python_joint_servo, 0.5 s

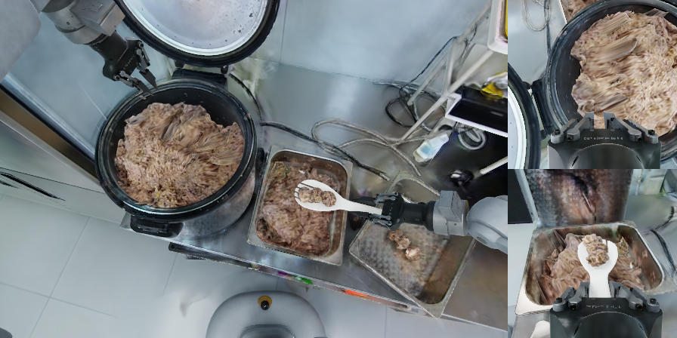R joints -90 -17 19 116 65 4 -29, 377 -223 158, 33 70 -64, 90 -43 0, 32. L joints 109 63 -53 -61 -59 -26 77, 595 261 388, 9 -20 -97, -83 52 -19, 16. Camera 180 52 876, 40 -1 -91, -4 -100 0
right.servo_j([-1.567, -0.293, 0.340, 2.021, 1.139, 0.068, -0.513])
right.gripper.move(0.032)
left.servo_j([1.904, 1.102, -0.926, -1.070, -1.035, -0.446, 1.341])
left.gripper.move(0.016)

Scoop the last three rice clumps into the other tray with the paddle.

right.servo_j([-1.592, -0.356, 0.424, 2.057, 1.177, -0.055, -0.496])
right.gripper.move(0.000)
